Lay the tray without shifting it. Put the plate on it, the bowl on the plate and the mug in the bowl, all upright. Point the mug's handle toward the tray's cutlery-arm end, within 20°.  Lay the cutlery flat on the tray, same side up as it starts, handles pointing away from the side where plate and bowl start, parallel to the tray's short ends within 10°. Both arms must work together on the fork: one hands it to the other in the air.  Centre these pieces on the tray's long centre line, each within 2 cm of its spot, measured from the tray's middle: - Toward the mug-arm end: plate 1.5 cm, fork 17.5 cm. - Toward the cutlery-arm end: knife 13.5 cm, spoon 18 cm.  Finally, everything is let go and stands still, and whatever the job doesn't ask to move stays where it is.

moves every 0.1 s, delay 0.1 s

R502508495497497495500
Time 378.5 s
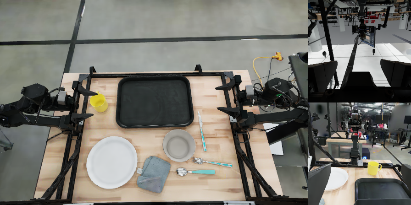C564 R558664331400502502502494600080 L442663326600500498502496600080

R505514489493494491500
R510531477487490481500
R514543469482487473500
R517551464482487466493
R519554461484488463493
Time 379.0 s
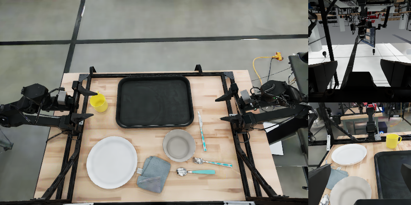C564 R563677322406531485489514598079 L442663326600500498502496600080

R520555460489492461492
R520554461492494461500
R520554462498497462494
R520555462502499462500
R520554462507501465495
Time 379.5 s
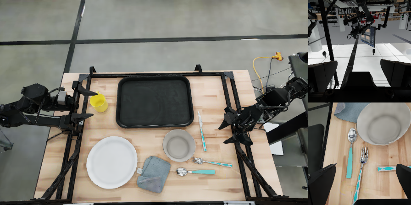C564 R572704302447579469496534594068 L442663326600500498502496600080

R520554462511502466500
R520551464515503471495
R518548467518504475500
R514535476515503484500
R509522483510503490500
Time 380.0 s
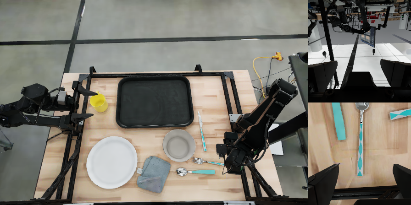C564 R582730284493600493513508599061 L442663326600500498502496600080

R504510492505501496500
R502503498
hold
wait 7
R502506499500501499494
R504511499500501499494
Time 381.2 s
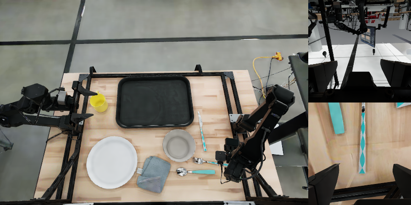C564 R583735282499600500515500599060 L442663326600500498502496600080

R511523497500500500484
R515532497500500500487
R514534497500500500484
R512532498500500500490
R507526499501500500494
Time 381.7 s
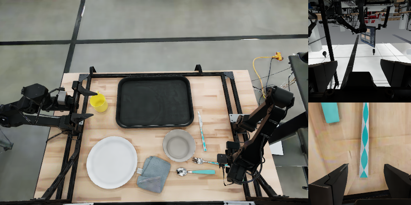C564 R589747280499600500514500599038 L442663326600500498502496600080

R503521499
R499514500
R500509500
R500504500500500500465
R500502500500500500465
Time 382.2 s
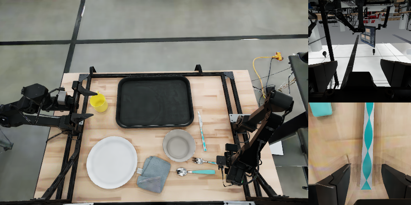C564 R590755280499600501515499599028 L442663326600500498502496600080

R500500500500500500479
R501500500500500500487
R500500500500500500487
R501501501500500500487
hold
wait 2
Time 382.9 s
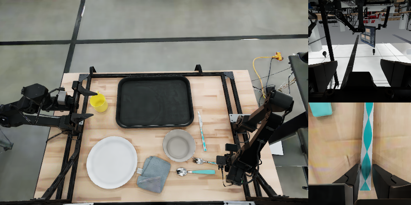C564 R590755280499600500515500599013 L442663326600500498502496600080

hold
R500492500
R499484500
R500473499
R499467499
R499470499
R500476500
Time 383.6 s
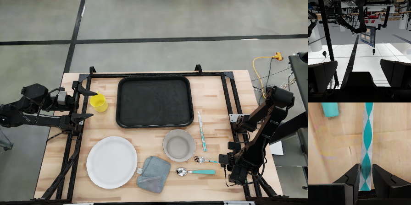C564 R590745280500600501515499599013 L442663326600500498502496600080

R499487499
R499495498
hold
hold
hold
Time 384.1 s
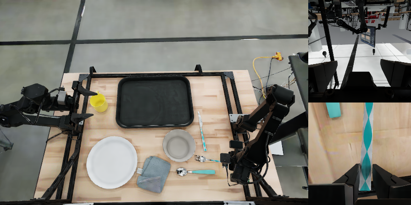C564 R590741280499600501515499599013 L442663326600500498502496600080

R496492502 L504503500506500502500
R493484504500499501490 L507507500512500505500
R484471510500497502490 L514514499524501510495
R476461516500495503490 L520519499533502514495
R464462523500494505490 L524523498539505516492
R458469528501492506490 L525524498541507517494
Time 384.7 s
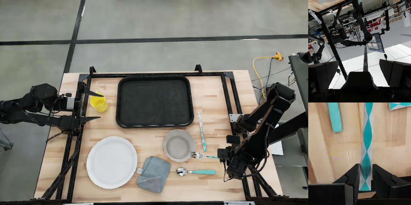C564 R582728285497600501510500599013 L448669326599516498509461592075

R451482532501491507490 L525525498541510518493
R449490534501490507490 L525525497541512518495
R447497534501490507490 L525524499540514518493
R447498534500491507490 L524524498539517518495
R447499534500491507490 L524523499538520518493
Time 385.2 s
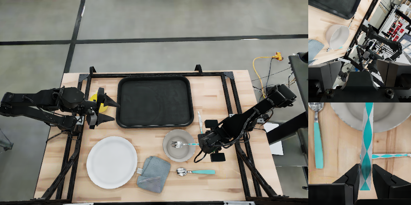C564 R558721301486599500495499600013 L461682325588548501544420541064

R447499534500490507490 L524525498537522519495
R447498533499490507490 L523524497535524519493
R447498533499490507490 L523524497533525519495
R448501533499490507490 L524523498531527519493
R448503533499490507490 L523523499531529519495
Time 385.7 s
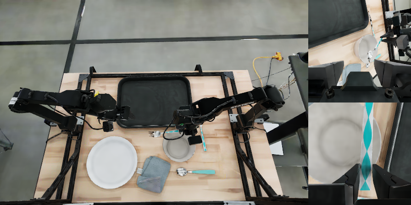C564 R531722318476597495478500598013 L473694324567574505571437469054

R451509531499491506490 L523525498529531520493
R455515528499492505490 L523525498527532520495
R468514519500494504490 L525528499524533520492
R480513512500496503490 L525531499522533520494
R491507504 L521531501514522514494
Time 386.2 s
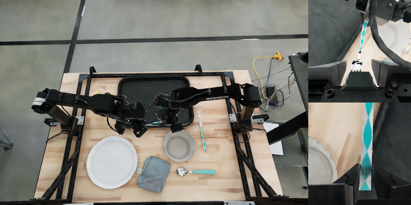C564 R510728331469595490466499594013 L485707323543590510550486414043

R497502501 L516528503508512508500
L513525503503504503500
L510524503
L507518503
L505512502
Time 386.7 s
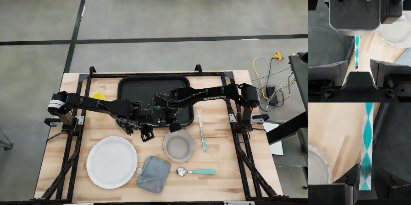C564 R509729332469594489465499593013 L492721325535593513535500407039

L502506500500500500461
L500503500500500500461
L500501500500501500475
L500500500500500500494
L500500500500500500494
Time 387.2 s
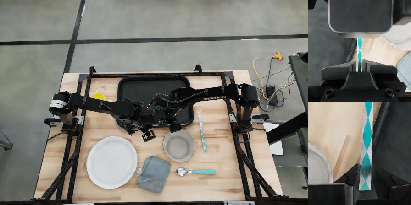C564 R509729332469594489464499593013 L493723326534593514536500407007

L500500499500500500494
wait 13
R500500500500500500523
R500500500500500500523
R500500500500500500519
hold
hold
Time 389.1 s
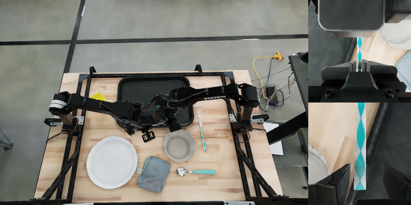C564 R509729332468594489465499594035 L493723325535593513536500407007

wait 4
R502496501
R504490502
R510480502500498499500
R515472501501497500500
R526481495505487498505 L495503507500495499494
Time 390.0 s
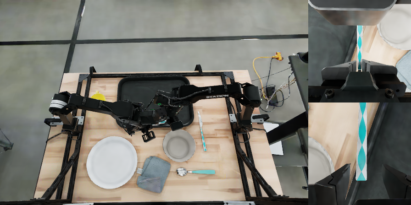C564 R512724333469595489464499593035 L493723325535593513536500407007

R536496490508478497505 L489504515501490497494
R541508487509472495507 L476512530502478495494
R540512486508472495500 L468515542504469493494
R539514486508472495506 L461518551506463492494
R539514486508472496500 L458517554507461492494
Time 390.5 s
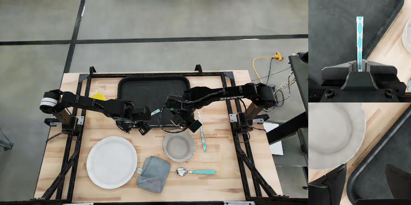C564 R530724327481598490430494571044 L482727338535589529564500423007

R539514485507471496506 L457518555508460494494
R539515485507471495505 L457517554508460495494
R539515485507471495507 L457518552509461496494
R538514486507471495500 L458521551510462497494
R536514487506472495506 L470531537507473499494
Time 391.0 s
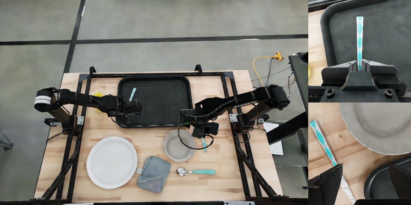C564 R550731320493600495404495527054 L460736364511579560598501481007

R535513487505473495500 L481540523504483500494
R525509490504480497500 L492537509502494500494
R517506494503487498500 L497529503
R507502498501495499500 L500518501
R502500499 L499511501
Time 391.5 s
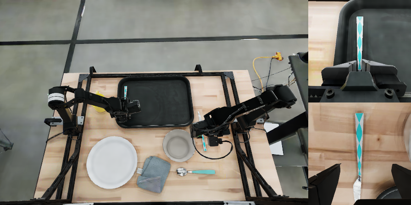C564 R563735315500600500400500492058 L453751373498575566600500502007

L499505500500499501514
L499502500500500501513
L499500500500500500511
hold
hold
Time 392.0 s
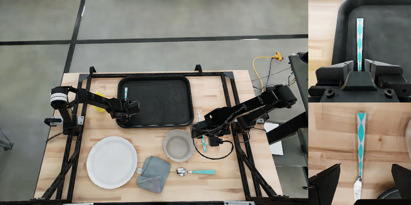C564 R563735315501600500400501491058 L453753373498575566600501502019

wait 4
R500505501 L500496497
R501509501 L500493492
R502518502500500500484 L501484483497498499500
R502526503500501500484 L501478475495497498500
R502531503500501500479 L501481467487490495500
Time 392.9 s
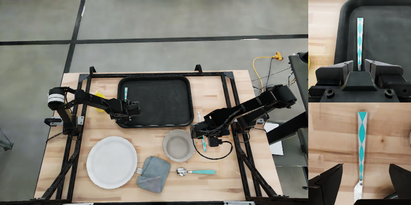C564 R563740316500600500400500491048 L453749368497577564600500504019

R501532503500501500487 L499488462479484494500
R501527502500500500493 L500493463475480494500
R500521501 L501496466476479495500
R501514501 L501497469477478497506
R501509501 L501499469477477499506
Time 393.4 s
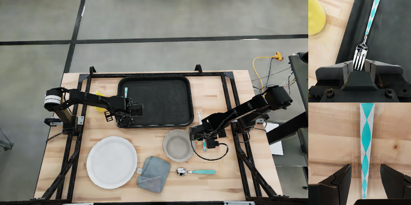C564 R564753316500600500400500492032 L454744351490594532594498535020

R501504500500500500468 L501498469478476500505
R500502500500500500468 L500498470479476501500
R500501500500500500481 L500498470480476503500
R500500500500500500490 L500498470480476505500
R500500501500500500491 L501498471480475506500
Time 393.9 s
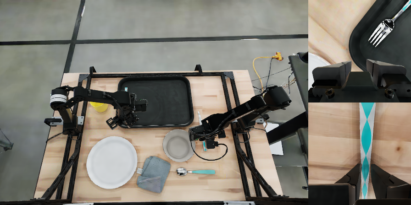C564 R564755317500600500400500492010 L454743336483598491571518568026

R500500501500501500491 L501498472480475507500
R501492500 L501498473482477508505
R501484500 L500498474483478509505
R499473500 L501498482488484507500
R499468500 L501498487492490505500
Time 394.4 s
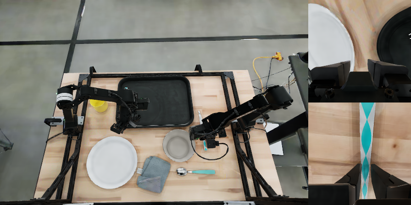C564 R564750317500600500400500492010 L455742322482588455535548580030

R499470500 L500499494496495502500
R500476500
R500487500
R500496500
hold
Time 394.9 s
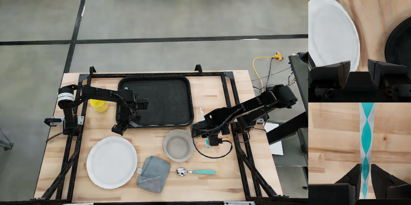C564 R564740317500600500400500492010 L454741320482584450527554580030

hold
R498497505500506500491 L499506497
R495495510500512500491 L498513493
R490491521500526500491 L497519489
R487488529500537500491 L495521487
R484485534499544500491 L495520489
